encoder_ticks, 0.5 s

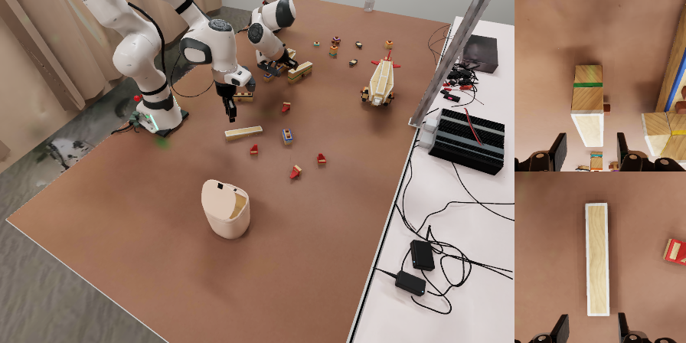R joints 21 -22 -12 -168 -9 146 -31, 317 -465 119, 0 -1 -100, 75 -66 0, 49. L joints -66 62 -4 -53 28 77 35, 360 12 92, 16 68 -72, -97 26 3, 50. Camera 861 -1146 848, -33 52 -78, 87 50 -3
2287,1803,1910,135,1946,3707,1694,49,1299,2757,2007,1443,2369,2927,2443,50

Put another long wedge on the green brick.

2291,1807,1911,138,1949,3707,1695,50,1298,2751,2009,1432,2383,2931,2431,49
